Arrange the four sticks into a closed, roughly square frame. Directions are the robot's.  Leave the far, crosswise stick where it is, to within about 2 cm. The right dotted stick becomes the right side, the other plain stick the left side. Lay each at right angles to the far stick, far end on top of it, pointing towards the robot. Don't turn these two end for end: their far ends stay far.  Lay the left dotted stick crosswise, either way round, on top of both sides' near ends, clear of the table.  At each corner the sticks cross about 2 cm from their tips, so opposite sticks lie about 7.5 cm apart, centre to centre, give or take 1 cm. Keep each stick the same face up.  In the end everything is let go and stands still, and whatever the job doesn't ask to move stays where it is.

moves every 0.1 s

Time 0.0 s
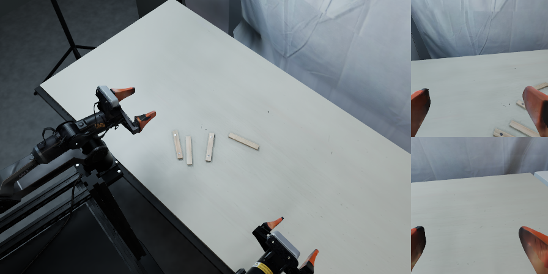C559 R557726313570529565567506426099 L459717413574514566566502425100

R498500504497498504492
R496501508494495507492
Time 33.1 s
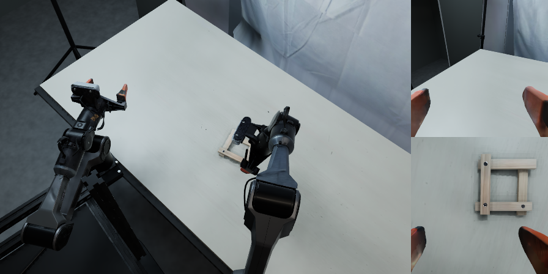C559 R536742376477596516547496588099 L428717433515514598599501485100

hold
hold
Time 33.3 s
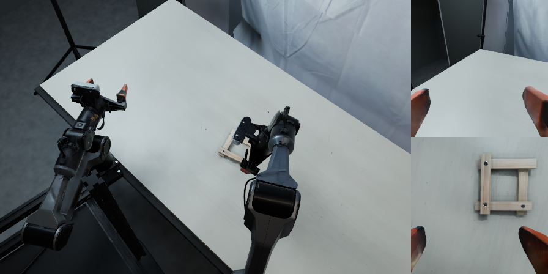C559 R536742376477596516547496588099 L428717433515514598599501485100

hold
hold
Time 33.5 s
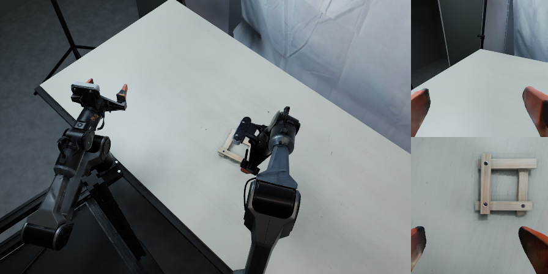C559 R536742376477596516546496588099 L428717433515514598599501485100

hold
hold
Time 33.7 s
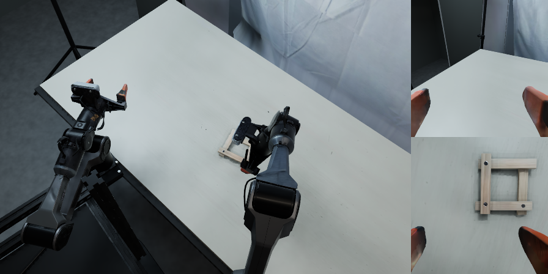C559 R536742376477596516546496588099 L428717433515514598599501485100

hold
hold
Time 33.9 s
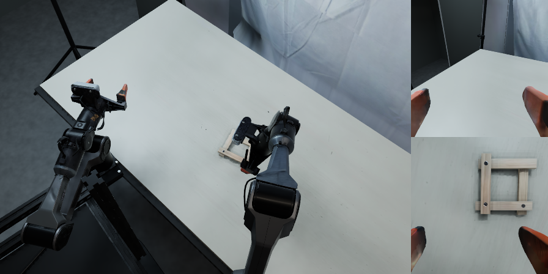C559 R536742376477596516546496588099 L428717433515514598599501485100

done
